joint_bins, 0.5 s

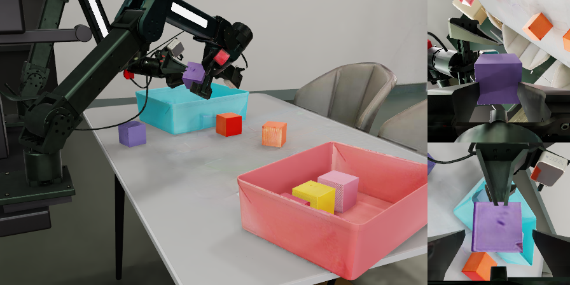R joints 28 144 124 -32 -53 75, 462 135 200, -4 89 -45, 51 41 76, 97. L joints 6 110 40 60 47 -31, 441 164 201, 72 -68 -12, 47 61 -64, 49. Camera -32 -1060 415, 39 87 -31, 91 -41 0

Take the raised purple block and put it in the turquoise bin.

125 134 139 119 126 122 253 132 124 123 127 131 129 13
